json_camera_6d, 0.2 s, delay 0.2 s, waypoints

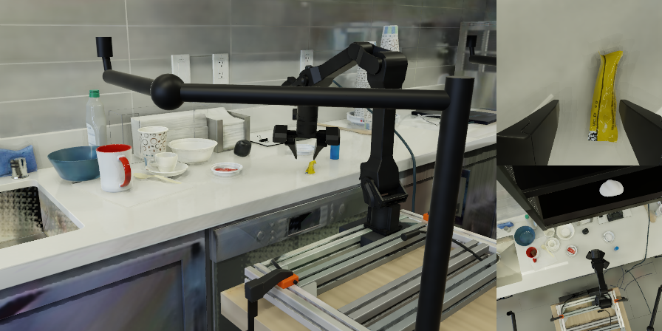R 167 -29 1353, 3 79 61, 99 5 -12, 47. Camera 397, 0 -96 -28
{"arm": {"position": [0.167, -0.029, 1.353], "rotation": [0.125, -0.605, 0.786, 0.992, 0.051, -0.118], "gripper": 0.047}}

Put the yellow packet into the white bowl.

{"arm": {"position": [0.177, -0.025, 1.349], "rotation": [0.153, -0.599, 0.786, 0.987, 0.053, -0.152], "gripper": 0.048}}
